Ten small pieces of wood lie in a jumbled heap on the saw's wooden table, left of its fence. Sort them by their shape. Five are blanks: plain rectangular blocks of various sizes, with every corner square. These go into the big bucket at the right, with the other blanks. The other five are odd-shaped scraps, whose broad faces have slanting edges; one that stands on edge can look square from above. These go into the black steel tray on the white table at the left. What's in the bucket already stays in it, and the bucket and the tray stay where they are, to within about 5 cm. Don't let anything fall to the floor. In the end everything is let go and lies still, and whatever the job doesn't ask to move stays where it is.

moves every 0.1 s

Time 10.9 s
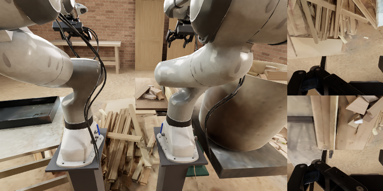C527 R550537477493588548401499489087e550494326 L411538465496589546401501489087e437493318

L506504503499501500500
L511507506499503499500
L521513511498505499500
L525515514497506499500
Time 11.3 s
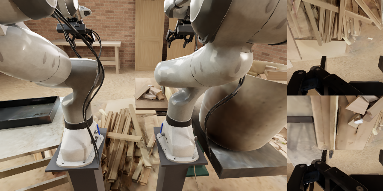C527 R550537477493588548401499489087e550494326 L416542467499590544400502494087e435490320

L527517515496506499500
L525515516497506498500
L525515515497506498500
L526515514497507499500
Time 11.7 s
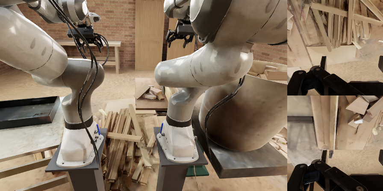C527 R550537477493588548401499489087e550494326 L427549473505592539400504504087e430482328

L527515515497507499500
L526515515497506499500
L526515515496506499500
L526515515496506499500
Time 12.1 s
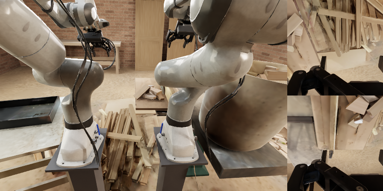C527 R550537477493588548401499489087e550494326 L438555479509594533401505513087e427475339

L526515515497506499500
L526516514497507499500
L526516514497507499500
L526515515496506499500
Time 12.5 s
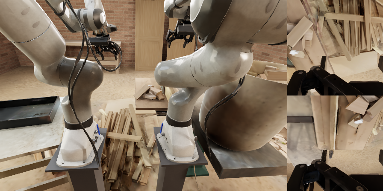C527 R550537477493588548401499489087e550494326 L449562485513595527403507522087e426470353

L526515515496506499500
L526515515497506499500
L526515515497506500500
L526516514497507500500
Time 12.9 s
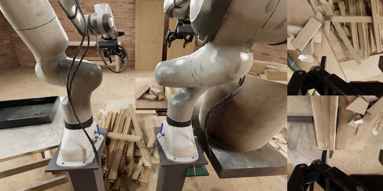C527 R550537477493588548401499489087e550494326 L460569491516596521405509531087e428466367

L527515515496507500500
L526515515496506499500
L526515515496506500500
L526515514497506500500
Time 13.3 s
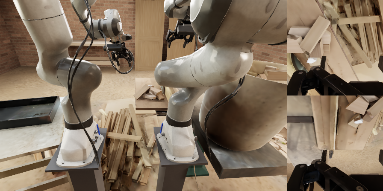C527 R550537477493588548401499489087e550494326 L471576497517597514409511539087e432465382

L526516514497506500500
L526516514496507500500
L526516515496507500500
L526515515496506500500
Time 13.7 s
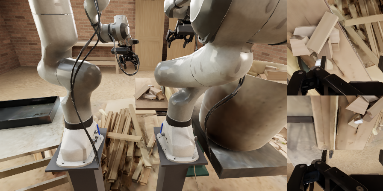C527 R550537477493588548401499489087e550494326 L481583503518598508413512547087e438467395

L526515514496506500500
L526515513496506500500
L527515514497506501500
L526516514497507501500
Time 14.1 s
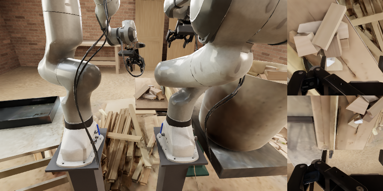C527 R550537477493588548401499489087e550494326 L492589508518598501418514555087e444471407

L526516514496507501500
L525515515496506501500
L526515515497506501500
L526514513497506501500
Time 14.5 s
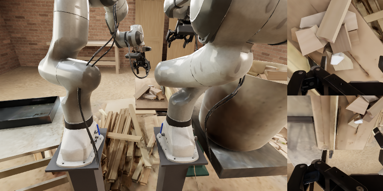C527 R550537477493588548401499489087e550494326 L503596514516599495423516562087e450477418

L515509508498503501500
L511507508498503501500
L512506507498504501500
L516509509497504501500
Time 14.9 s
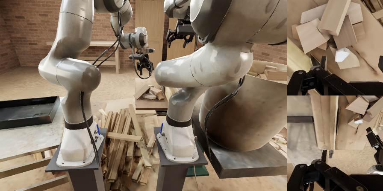C527 R550537477493588548401499489087e550494326 L509600517515599491426517565087e454482424

L511508507498502501500
L507504504499502501500
L507502503499502500500
L508504503499502500500
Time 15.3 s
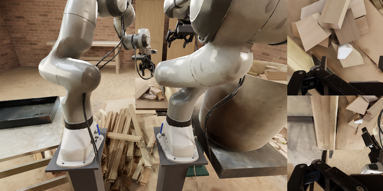C527 R550537477493588548401499489087e550494326 L512602519514598489428517567087e456486428

L507505504499502500500
L506503503499502501500
L506502503
L506504503499501501500
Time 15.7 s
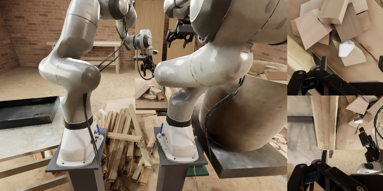C527 R550537477493588548401499489087e550494326 L515603521513598488429517568087e458488430

L503503502
hold
hold
hold
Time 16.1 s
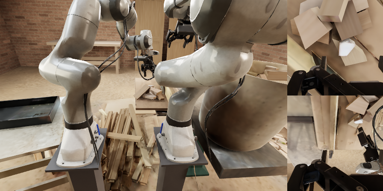C527 R550537477493588548401499489087e550494326 L515603521513598488429518569087e458489431

hold
L501505499500500500474
L502511499500500500474
L504521499500500500476
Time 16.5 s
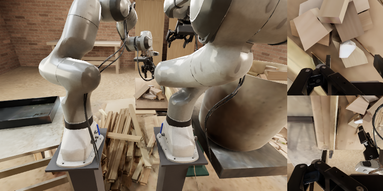C527 R550537477493588548401499489087e550494326 L516606520512598487429518569069e459490432

L505527499500500500487
L505526499
L504523498
L503517498
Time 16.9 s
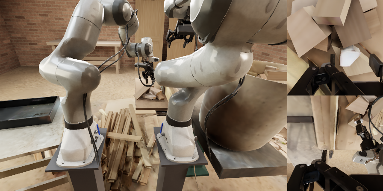C527 R550537477493588548401499489087e550494326 L517616520512598487429518569061e461494435

L503514499
L503510500
L502508500
L502505500500499499460
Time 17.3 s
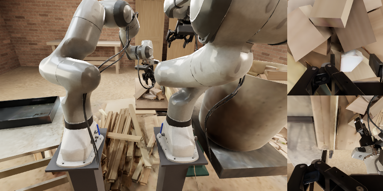C527 R550537477493588548401499489087e550494326 L517620519512598487429518568059e461496436

L502502500500499499460
L501501500500500500460
L501501500500500500460
L499493501500500500461
